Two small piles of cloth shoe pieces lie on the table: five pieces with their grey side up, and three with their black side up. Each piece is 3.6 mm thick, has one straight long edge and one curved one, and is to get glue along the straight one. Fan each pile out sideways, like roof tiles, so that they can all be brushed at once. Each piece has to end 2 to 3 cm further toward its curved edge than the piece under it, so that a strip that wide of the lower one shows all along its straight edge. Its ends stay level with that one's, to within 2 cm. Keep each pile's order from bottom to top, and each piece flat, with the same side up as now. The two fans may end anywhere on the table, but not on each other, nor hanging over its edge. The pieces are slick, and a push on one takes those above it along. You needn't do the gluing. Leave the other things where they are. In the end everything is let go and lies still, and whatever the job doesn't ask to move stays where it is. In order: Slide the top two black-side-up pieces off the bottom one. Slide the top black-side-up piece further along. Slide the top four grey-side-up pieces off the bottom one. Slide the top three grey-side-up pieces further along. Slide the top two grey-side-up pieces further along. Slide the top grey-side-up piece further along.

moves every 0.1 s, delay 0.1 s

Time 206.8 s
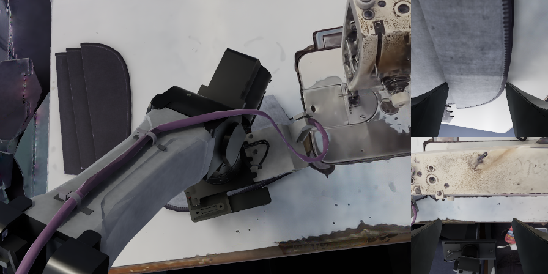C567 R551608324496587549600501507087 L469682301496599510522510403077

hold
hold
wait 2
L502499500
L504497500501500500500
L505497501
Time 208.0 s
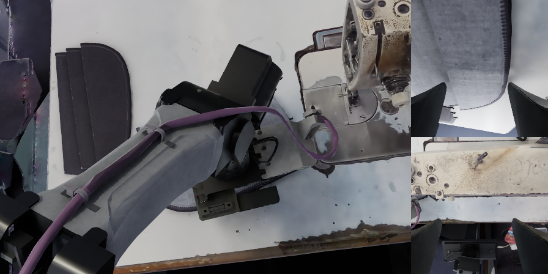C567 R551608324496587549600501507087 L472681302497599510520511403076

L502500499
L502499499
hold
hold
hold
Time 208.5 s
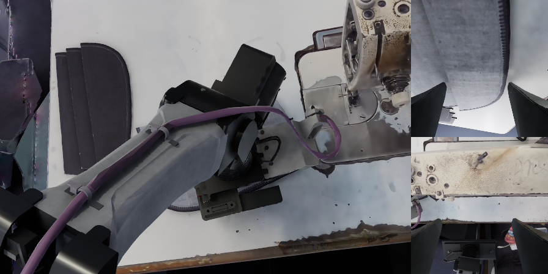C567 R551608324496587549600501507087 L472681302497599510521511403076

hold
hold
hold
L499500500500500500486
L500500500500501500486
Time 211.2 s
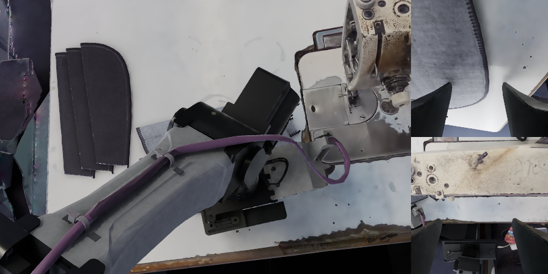C567 R551608324496587549600501507087 L474681296496599510519510402063

hold
hold
hold
L500501501
L500502501499501499500
L500502500
L500502500
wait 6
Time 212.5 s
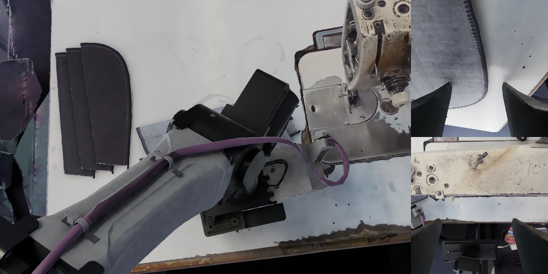C567 R551608324496587549600501507087 L473681296496599510518510402062

hold
hold
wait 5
L500496499
L500491499500499500500
L499489503501498500507
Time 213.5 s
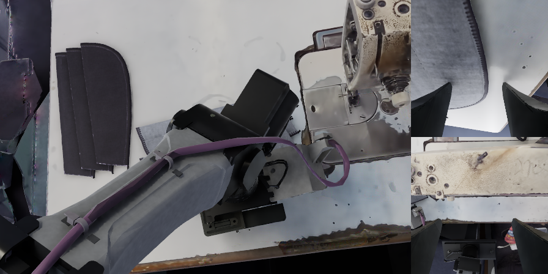C567 R551608324496587549600501507087 L473681295496600509518509402064

L498486509502497500507
L498487517504497499510
L499488522505498499507
L500490523505499499500
L501491519504500500500
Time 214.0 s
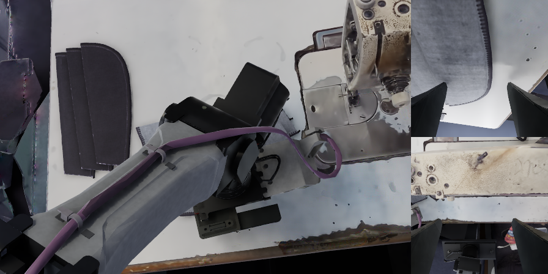C567 R551608324496587549600501507087 L471680297495600507521508403075

L503493517504500499500
L504494516504500499500
L505496514504500499500
L505498512504500499500
L507499510504500500500
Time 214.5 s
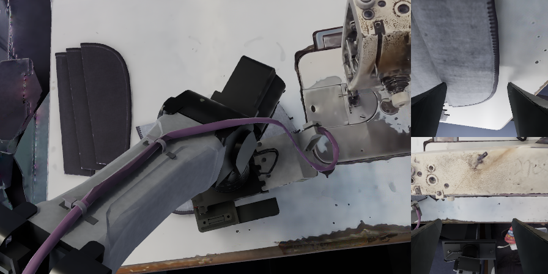C567 R551608324496587549600501507087 L471681299495600508521509403075

L507500507
L506500505
L504500505
L504499504
L504499504
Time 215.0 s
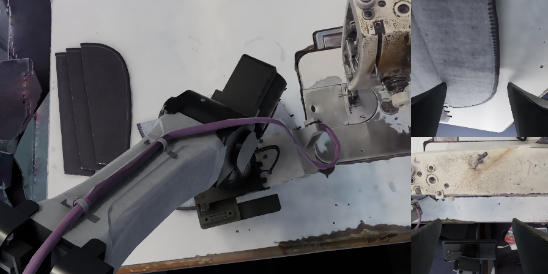C567 R551608324496587549600501507087 L472681300496599510521511403075

L504499504
L504499504
L504499504
L504499504
L503494502
L501489500500500500500
L500487501
L501485503
L502486509504501499500
L502487514505501498500
L501487515506501498500
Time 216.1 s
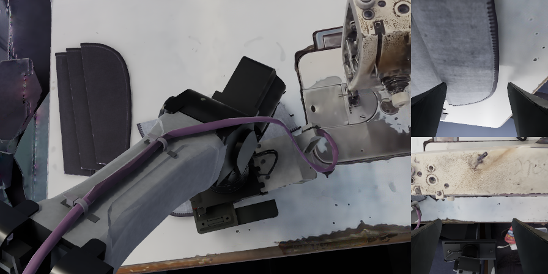C567 R551608324496587549600501507087 L470681297494600506520507402075

L502488517506500498500
L502490518506500499500
L504491518506500499500
L506492516505501499500
L505493514505500499500
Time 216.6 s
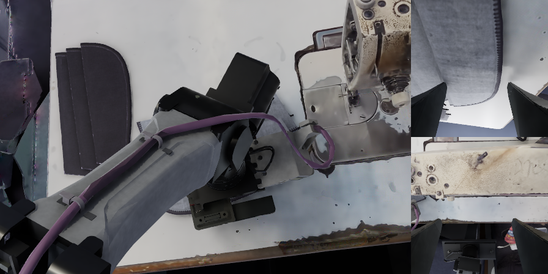C567 R551608324496587549600501507087 L470681299495600507520508402075

L505492513505500499500
L504492512504500500500
L504492511503500500500
L504492511503500500500
L504492511504500500500
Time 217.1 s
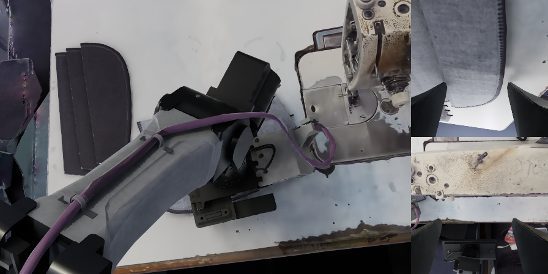C567 R551608324496587549600501507087 L471681300496600509520509403075

L502493508503500500500
L501495505
L500496504
L500497502
hold
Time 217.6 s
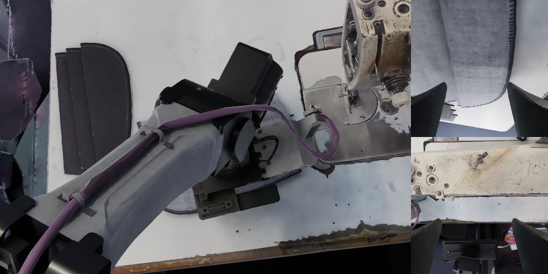C567 R551608324496587549600501507087 L472679302497599511521511403075

hold
hold
hold
L500500498499501500506
L501500496497502500506
L501502496497503499500
